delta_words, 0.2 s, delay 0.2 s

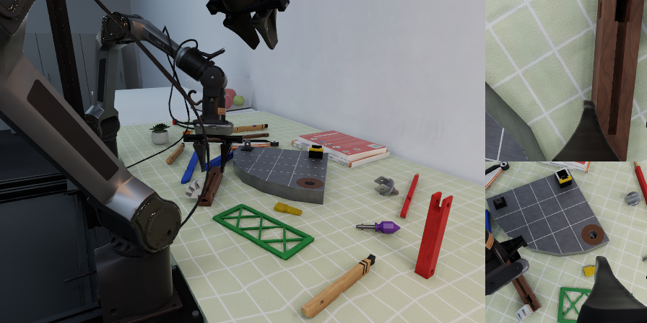R 34 -6 584, 43 74 52, 77 1 -64, 31. L -73 286 743, -2 96 -27, -100 0 9, 40. Camera 337, 0 34 94, 100 0 0

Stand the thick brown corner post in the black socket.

R right 0 tipaway 0 close 1 L down 21 near 5 tipaway 0 open 1
